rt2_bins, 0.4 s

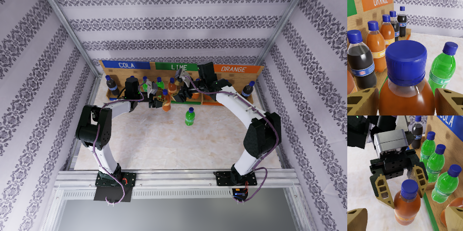R 381 1 252, 22 87 -44, 97 -25 -1, 75. L 397 57 170, 12 -98 -18, -99 -13 6, 54. Camera -104 1 848, 49 1 -87, 0 -100 -1

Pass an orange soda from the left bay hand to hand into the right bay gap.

0 128 128 128 128 128 128 54 128 128 127 128 128 128 222
